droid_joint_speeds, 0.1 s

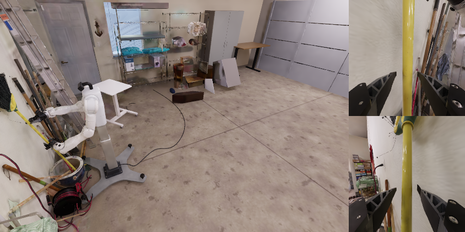R joints -62 -70 66 -81 37 7 35, 583 5 1024, 55 82 13, 83 -54 -10, 54. L joints 75 -89 -87 -51 -10 -15 -51, 532 -4 764, 63 -78 0, -76 -62 20, 54. Camera -158 1796 1974, -34 -77 -54, -92 40 0

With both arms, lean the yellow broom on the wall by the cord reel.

[0.13, -0.12, -0.06, 0.18, -0.04, -0.02, -0.01, 0.50, -0.19, -0.08, 0.01, 0.30, 0.00, -0.11, 0.04, 0.49]
